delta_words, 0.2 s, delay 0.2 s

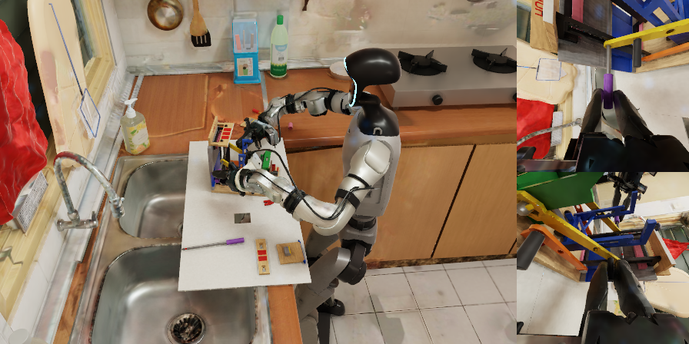R -59 828 1128, -59 8 -80, -19 -98 4, 8. L -108 803 945, -69 43 59, 50 87 -5, 13. Camera 919, 0 64 77, 100 0 0

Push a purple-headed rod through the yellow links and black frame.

R right 0 tipaway 0 close 8 L right 1 away 11 tipaway 0 close 13
